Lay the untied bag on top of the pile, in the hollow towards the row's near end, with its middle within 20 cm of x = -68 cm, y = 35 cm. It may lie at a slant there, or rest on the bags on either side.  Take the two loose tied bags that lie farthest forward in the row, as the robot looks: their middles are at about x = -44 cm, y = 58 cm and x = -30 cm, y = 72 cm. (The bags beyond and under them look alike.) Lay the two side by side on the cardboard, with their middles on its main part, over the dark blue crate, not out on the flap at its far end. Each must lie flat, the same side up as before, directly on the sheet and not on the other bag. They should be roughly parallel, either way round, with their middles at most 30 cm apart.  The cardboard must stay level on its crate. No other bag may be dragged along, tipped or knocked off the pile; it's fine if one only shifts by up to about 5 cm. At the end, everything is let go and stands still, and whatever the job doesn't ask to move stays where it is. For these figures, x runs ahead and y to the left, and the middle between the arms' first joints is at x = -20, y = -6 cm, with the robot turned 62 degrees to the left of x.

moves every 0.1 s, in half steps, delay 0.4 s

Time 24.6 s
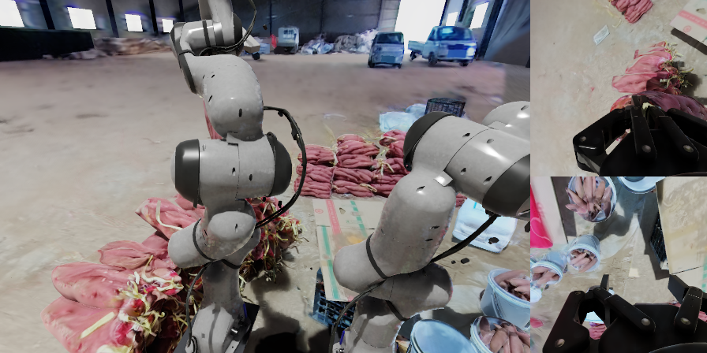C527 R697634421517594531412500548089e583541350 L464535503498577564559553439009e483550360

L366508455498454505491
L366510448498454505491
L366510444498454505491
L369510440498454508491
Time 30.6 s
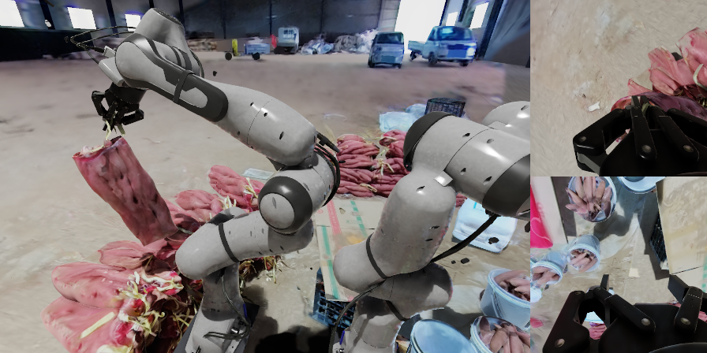C527 R697634421517594531412500548089e583541350 L388555430437577510572554544009e517566367

L505584493502490499491e551546552
L493578508502496499491e542530555
L481572520502500499491
L480554518
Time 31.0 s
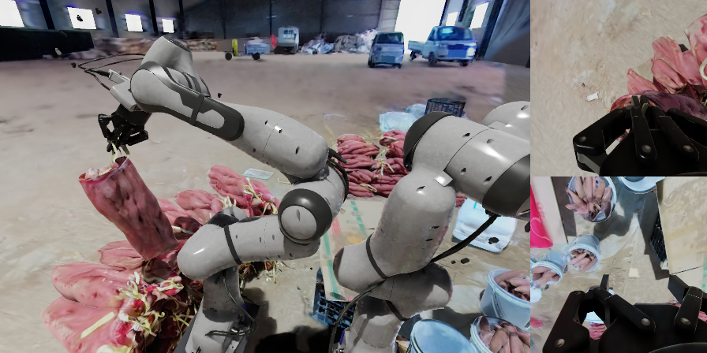C527 R697634421517594531412500548089e583541350 L390571426435576502567555550009e525574370

L471552525499506498491
L463550536501510497491e497476545
L464538534503510496491e497474548
L458550539500512491491
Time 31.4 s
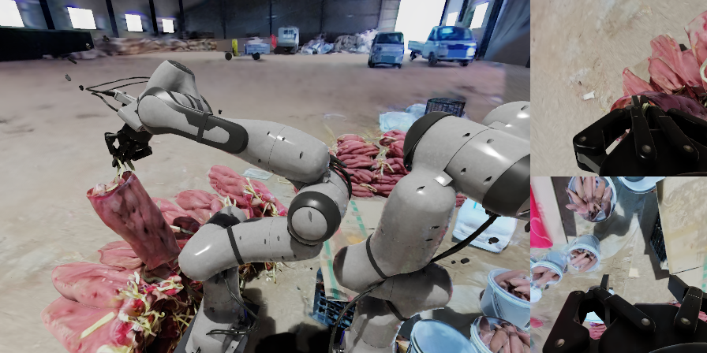C527 R697634421517594531412500548089e583541350 L388581429435576503566555551009e528576372

L451564543498512488491
L445574549498514485491
L440586556497516481491
L439596559496518477491
